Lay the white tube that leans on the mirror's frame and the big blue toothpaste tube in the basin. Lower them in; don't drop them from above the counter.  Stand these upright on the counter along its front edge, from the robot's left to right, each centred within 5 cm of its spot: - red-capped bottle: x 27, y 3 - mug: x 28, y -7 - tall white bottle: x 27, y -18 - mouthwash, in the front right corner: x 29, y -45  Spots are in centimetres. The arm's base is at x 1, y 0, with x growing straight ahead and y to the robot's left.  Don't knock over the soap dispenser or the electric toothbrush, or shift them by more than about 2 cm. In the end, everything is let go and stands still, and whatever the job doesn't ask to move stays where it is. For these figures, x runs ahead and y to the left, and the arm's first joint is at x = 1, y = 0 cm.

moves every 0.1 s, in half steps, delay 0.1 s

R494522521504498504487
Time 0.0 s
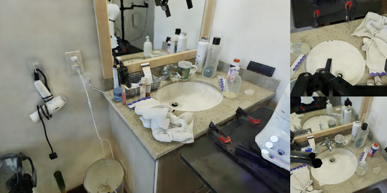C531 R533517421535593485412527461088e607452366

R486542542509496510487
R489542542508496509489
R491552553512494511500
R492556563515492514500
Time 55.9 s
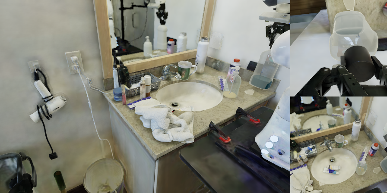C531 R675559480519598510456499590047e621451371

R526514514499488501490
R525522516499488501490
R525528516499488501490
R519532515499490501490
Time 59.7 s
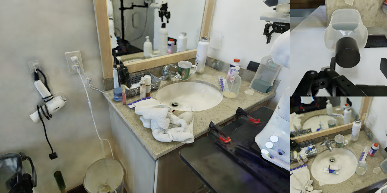C531 R674555486519598511448501586075e623452374

R411458547492484509500
R412480554492484509500
R413492561492484512500
R414498566492484512500
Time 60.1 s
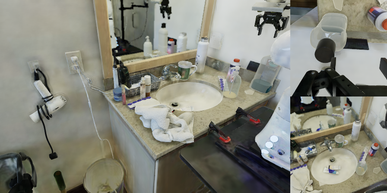C531 R662550493517598511441502581075e622452375

R416500569492484512500
R418500570491484511500
R418498570491484511500
R442496552491490508500
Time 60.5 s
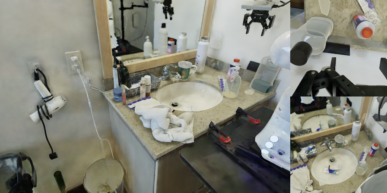C531 R650550503513599510434500575075e624453381

R444496552490490506500
R441496555491488505500
R431496564491486505500
R445498549491490505500
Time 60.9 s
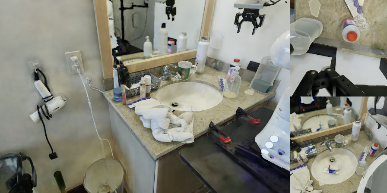C531 R642550511510599509429501570075e627456388

R442498552491492505500
R440498556491492505500
R428496564493490507500
R443496550494492505500
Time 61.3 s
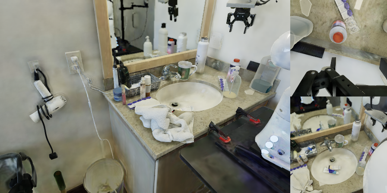C531 R634550518508599507424501565075e629459395

R440496553493492507500
R439494554491492505500
R428494564491490505500
R443494550493492504500
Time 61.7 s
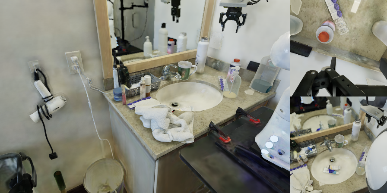C531 R626551526506600506420501560075e629464403

R440496553493492507500
R438496557493490507500
R429492565493488507500
R443492550493490507500
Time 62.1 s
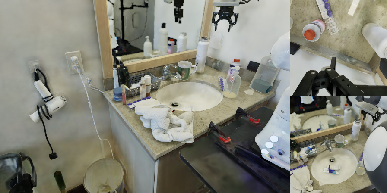C531 R618551533505600505417501556075e629470411

R443494550493490507500
R447494549493490507500
R449492548493488507500
R452492545494488505500
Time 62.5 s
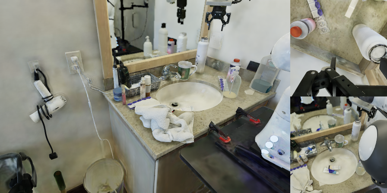C531 R610551540503600503415501552075e627477419

R459492539494490505500
R467492532494492505500
R473490527496494504500
R477490523497494505500
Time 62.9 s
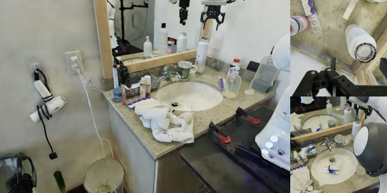C531 R605552545502600501413501549075e624484425

R481490517496494504500
R482490516496496504500
R482490516497496503500
R482490513
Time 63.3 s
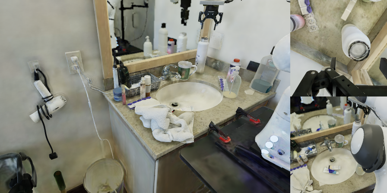C531 R602552547501600501412500547075e622488428

R488490508
R493490504
R497488500
R499488499
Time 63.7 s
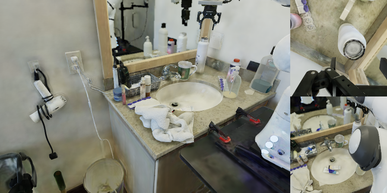C531 R601552549500600501412500547075e621491430

R499488496
R499490496
R498490494
R498490494
R498490494
R498490494
R498490494
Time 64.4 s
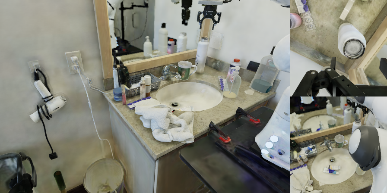C531 R601552549500600501412500547075e621491430

R497492497
R497494500
hold
hold
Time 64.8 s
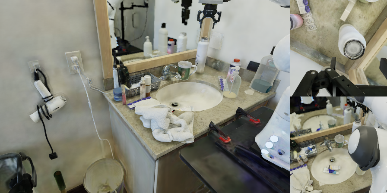C531 R601550548500600500411500546075e620492430

hold
hold
hold
hold
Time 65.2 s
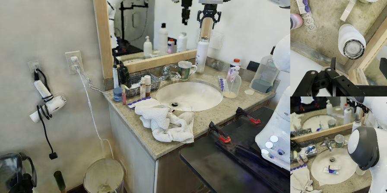C531 R601551548500600500411500546075e620492430

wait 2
R499524499
R499550501
R499566501
R497572503
